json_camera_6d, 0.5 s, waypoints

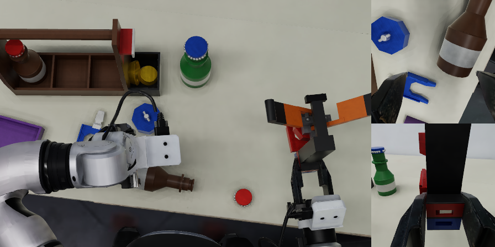R 200 63 855, -11 -96 25, 99 -10 3, 30. L -93 59 893, 7 11 99, 10 99 -11, 70. Camera 967, 0 -25 -97
{"right": {"position": [0.200, 0.063, 0.855], "rotation": [0.004, -0.254, -0.967, 0.994, -0.102, 0.030], "gripper": 0.030}, "left": {"position": [-0.093, 0.059, 0.893], "rotation": [0.993, -0.103, -0.055, 0.097, 0.989, -0.114], "gripper": 0.070}}

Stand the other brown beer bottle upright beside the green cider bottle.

{"right": {"position": [0.199, 0.063, 0.854], "rotation": [0.004, -0.254, -0.967, 0.994, -0.102, 0.031], "gripper": 0.000}, "left": {"position": [-0.063, 0.083, 0.891], "rotation": [0.969, 0.226, 0.100, -0.195, 0.949, -0.249], "gripper": 0.071}}
